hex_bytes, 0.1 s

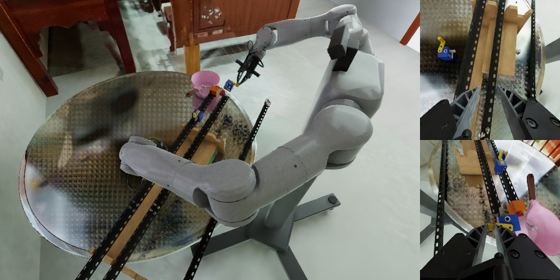R 148 780 994, -49 81 -32, -76 -21 62, 11. L -162 783 458, 14 93 34, 96 -5 -29, 34. Camera 940, 0 78 62, 100 0 0

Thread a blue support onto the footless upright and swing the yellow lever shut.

7C37E780E85B796814FFF7AE7EE8037F27E889B977
